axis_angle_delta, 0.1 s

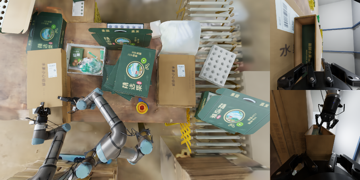R 695 280 264, 56 83 -1, 0 1 100, 77. L 681 413 300, 94 -25 -22, 21 -5 98, 38. Camera 448 -354 1225, 8 -3 -100, -34 -94 0

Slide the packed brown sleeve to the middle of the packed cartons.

right position: -0.6 -1.0 0.1; gripper: 8.8
left position: -1.1 0.2 0.0; rotation: -0.38 -0.92 0.03 0.6; gripper: 0.0
